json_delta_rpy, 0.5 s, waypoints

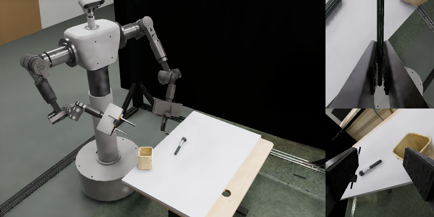R 494 -156 212, 80 46 -39, 13 -76 -63, 52. L 533 59 118, 14 -44 -88, -58 -76 29, 5. Base. Camera 1602 -1057 1326, -57 60 -56, 72 69 0

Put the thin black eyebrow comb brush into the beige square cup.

{"right": {"position": {"x": 36.3, "y": 77.7, "z": 18.4}, "rotation": {"roll": 5.6, "pitch": 1.4, "yaw": 5.1}, "grip": 0.43}, "left": {"position": {"x": 28.1, "y": -35.4, "z": 32.2}, "rotation": {"roll": -1.8, "pitch": -24.8, "yaw": -30.5}, "grip": 0.00}}
